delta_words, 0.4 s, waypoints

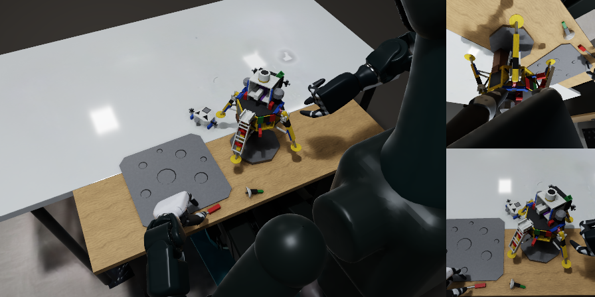R 209 664 672, -61 75 23, -39 -4 -92, 32, tips -29 55 215, -22 102 208, -28 67 143, -46 80 131, -69 89 130. L -59 856 485, 52 74 43, -60 -4 80, 25, tips 7 71 218, 2 116 214, 16 73 153, 34 84 140, 58 94 142. Camera 901, 0 78 63, 100 0 0

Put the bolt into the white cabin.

R right 0 open 4t500500500 L right 26 down 39 away 17 tipaway 0 open 7t500500500m500500500
